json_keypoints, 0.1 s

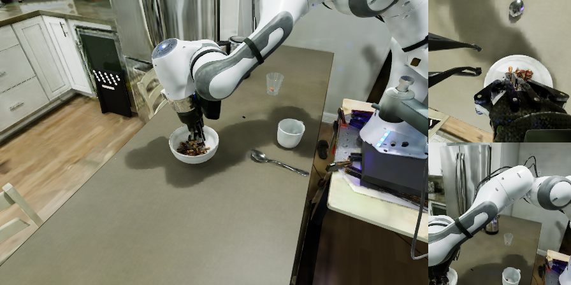R 569 349 55, -15 -22 -96, -33 93 -16, 15. Camera 264 915 620, 31 -68 -67, -91 -41 0
{"arm": {"points": [586.7, 374.5, 170.9, 574.5, 332.2, 57.8, 562.7, 365.2, 52.3]}}

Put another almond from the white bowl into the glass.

{"arm": {"points": [583.1, 373.4, 176.2, 571.1, 332.4, 62.6, 558.8, 366.0, 57.5]}}
